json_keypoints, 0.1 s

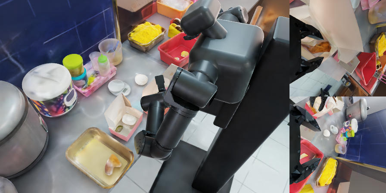R 273 -442 302, 77 32 -56, 39 -92 2, 103. L 219 -97 60, 21 -58 -79, -80 -56 19, 71. Camera -77 706 1132, 30 -55 -78, -88 -47 0
{"right": {"points": [181.1, -480.1, 368.9, 249.1, -385.4, 301.2, 297.5, -498.4, 303.3]}, "left": {"points": [193.0, -28.0, 155.1, 182.1, -122.8, 69.2, 255.4, -71.4, 51.6]}}

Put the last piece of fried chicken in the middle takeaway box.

{"left": {"points": [201.7, -18.2, 194.6, 192.1, -113.5, 109.2, 265.3, -62.1, 92.1]}}
